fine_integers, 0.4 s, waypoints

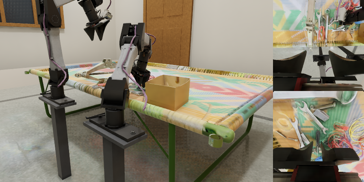R 417 56 30, -1 33 -94, 100 -2 -2, 30. L 273 271 300, 46 -2 -89, -2 -100 1, 87. Camera -369 -711 283, 68 69 -25, 71 -70 0
41669,5597,3043,-20553,-20113,-3262,3034,27339,27142,29998,30372,-277,7381,8700

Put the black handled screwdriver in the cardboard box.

41602,5515,791,-20694,-20037,-3314,2986,27344,27144,30016,30370,-279,7396,8700
